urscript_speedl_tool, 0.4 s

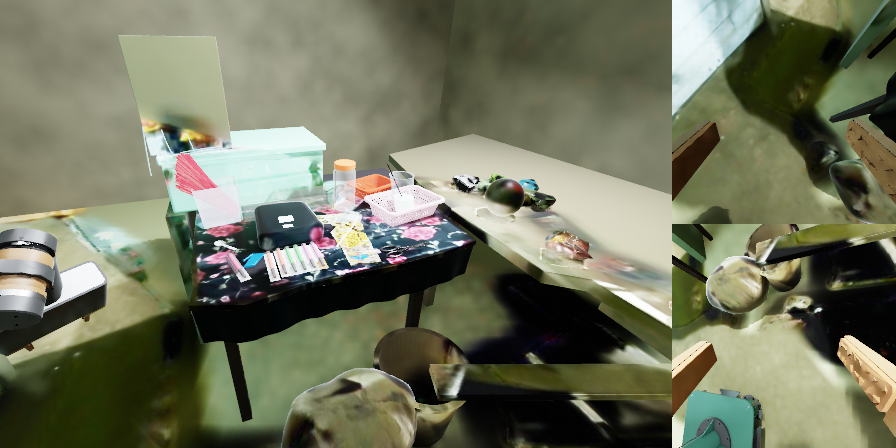R 575 505 184, -31 78 54, 95 32 8, 72. L -478 419 401, -47 82 34, 59 0 81, 72. Base. Head 0 30. Camera 566, 0 47 88, 100 0 0

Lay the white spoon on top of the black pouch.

speedl(in_tool([0.057, -0.167, -0.075, 0.01, -0.14, 0.19]), a=5) # right
rq_move(0) # right
speedl(in_tool([0.000, 0.000, 0.000, 0.00, 0.00, 0.00]), a=5) # left
rq_move(0) # left
set_base([0.000, 0.000, 0.000])
set_head([0.00, 0.00])
